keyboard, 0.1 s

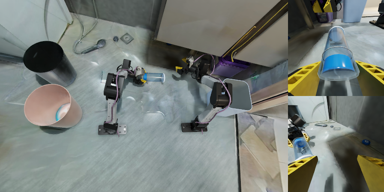R 374 897 614, -76 27 59, 61 0 79, 94. L 100 979 525, 94 34 3, 1 4 -100, 71. Camera 1045, 9 93 35, 100 -10 0

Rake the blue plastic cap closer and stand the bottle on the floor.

L> a10 r1 w8 i1 q2 j2 x21
